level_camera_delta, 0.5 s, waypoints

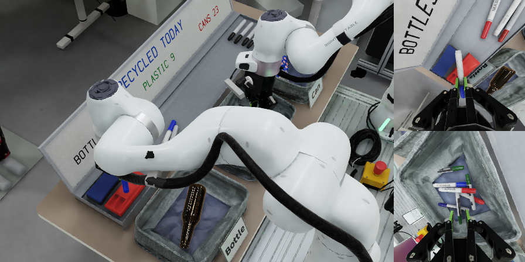R 205 1107 914, -5 98 -20, -54 15 83, 35. L -193 1059 651, 0 100 -1, 97 1 24, 14. Camera 1199, 1 80 60, 100 -1 0

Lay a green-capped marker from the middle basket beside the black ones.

R496555482501495500499 L500500500500500500486
